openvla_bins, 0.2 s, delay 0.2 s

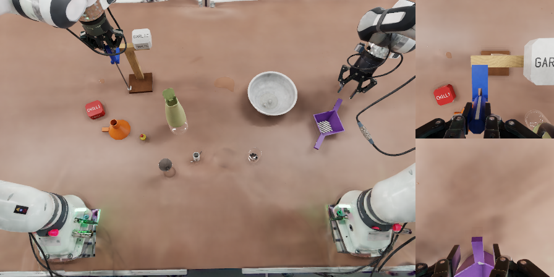R 550 -181 1096, -25 69 67, 86 48 -18, 45. L -328 -292 926, -1 34 94, 100 -8 4, 18. Camera 1055, -1 -33 -94

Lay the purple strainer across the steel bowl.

126 132 132 128 128 128 135 127 126 129 128 128 126 1
